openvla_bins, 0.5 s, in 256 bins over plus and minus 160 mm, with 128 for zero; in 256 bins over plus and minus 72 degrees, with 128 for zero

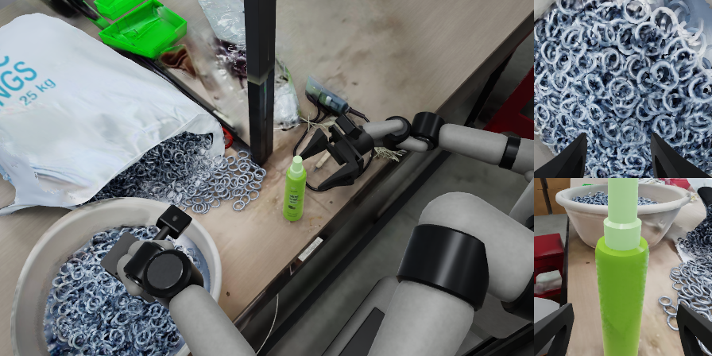R 91 -13 1044, -84 53 -13, -53 -74 42, 74. L -211 164 879, -16 31 94, 81 58 -5, 46. Camera 1019, 0 -52 -85

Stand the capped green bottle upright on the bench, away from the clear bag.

143 117 128 128 128 128 213 128 128 128 128 128 128 130
